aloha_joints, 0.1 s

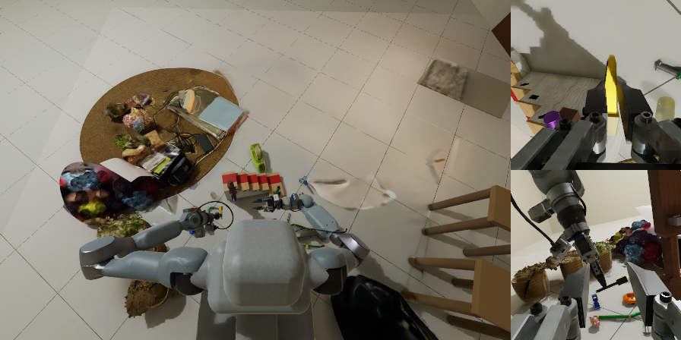R joints -49 51 -18 78 48 21 -68, 320 15 313, -6 100 5, 99 7 -15, 34. L joints 35 -10 49 -121 69 -13 26, 283 216 197, 28 -35 -90, -5 93 -38, 11. Camera 27 25 1453, 41 -1 -91, 0 -100 2
[0.608, -0.170, 0.847, -2.111, 1.203, -0.227, 0.448, 0.11, -0.851, 0.896, -0.320, 1.355, 0.843, 0.367, -1.194, 0.34]

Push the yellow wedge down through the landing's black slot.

[0.553, -0.183, 0.830, -2.112, 1.421, -0.408, 0.283, 0.00, -0.854, 0.893, -0.320, 1.349, 0.845, 0.369, -1.198, 0.34]
